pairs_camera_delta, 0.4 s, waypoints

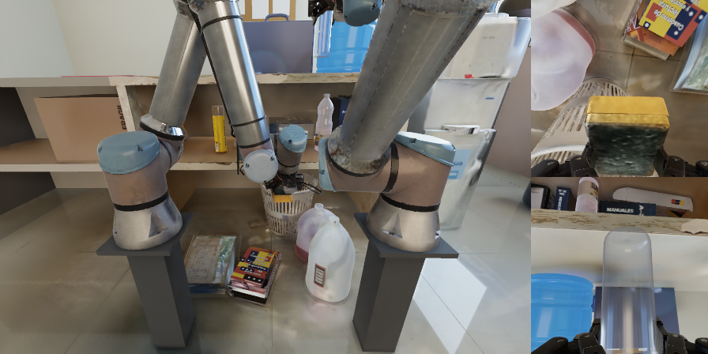R 185 -503 721, -6 -8 100, -100 3 -6, 53. L 61 51 878, -5 52 85, -99 5 -9, 59. Camera 333, -1 -92 -38

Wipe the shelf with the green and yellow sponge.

R: position x=+0 y=+0 z=+0 grip=-40 | L: position x=+29 y=-23 z=+7 rotation rx=+0.5 ry=+7.5 rz=+3.0 grip=-40
